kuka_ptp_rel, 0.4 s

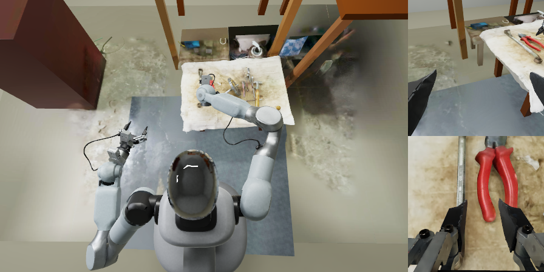R joints 33 73 -77 72 138 -18 54, 708 -28 86, 59 1 -81, 2 -100 1, 33. L joints 103 -55 -71 -134 -47 27 17, 418 327 216, 92 -27 -28, -28 -96 -2, 92. Camera -17 -34 1269, 33 1 -94, 1 -100 -1

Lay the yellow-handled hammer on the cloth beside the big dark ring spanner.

R: PTP_REL {A1 2.71, A2 -6.77, A3 1.74, A4 5.42, A5 -0.44, A6 -2.04, A7 1.53}
R: GRIP(44.4)
